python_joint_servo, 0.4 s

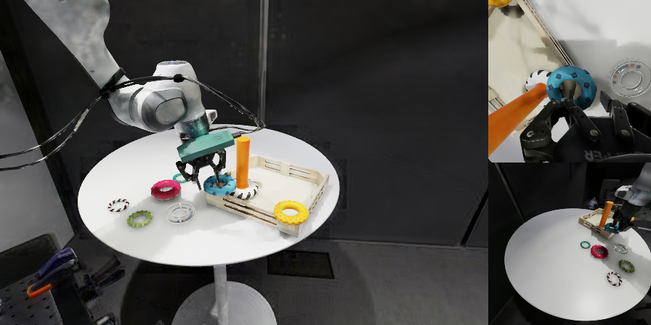R joints 24 25 -13 -128 5 162 -61, 580 78 81, 17 -6 -98, -91 36 -18, 53. Camera 189 -478 520, 61 63 -48, 72 -69 0
arm.servo_j([0.411, 0.443, -0.235, -2.236, 0.095, 2.830, -1.060])
arm.gripper.move(0.053)

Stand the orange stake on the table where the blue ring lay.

arm.servo_j([0.432, 0.283, -0.280, -2.182, 0.044, 2.572, -1.024])
arm.gripper.move(0.088)
